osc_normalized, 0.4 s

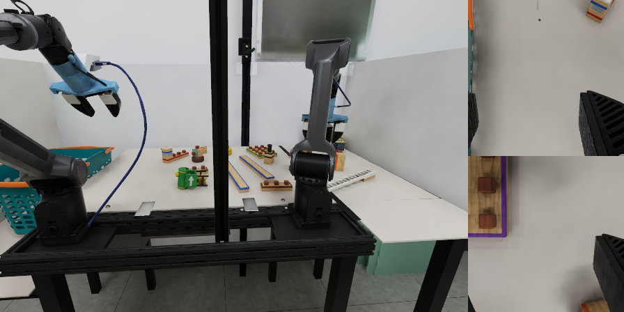R 389 -491 98, 31 -12 -94, -36 -93 0, 79. L 218 272 235, 66 -7 -75, -9 -100 1, 59. Camera -494 -54 318, 95 -8 -31, -9 -100 0

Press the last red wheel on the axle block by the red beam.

[0.187, -0.280, -0.062, -0.018, -0.042, -0.076, -0.67, 0.000, 0.000, 0.000, 0.000, 0.000, 0.000, -0.26]
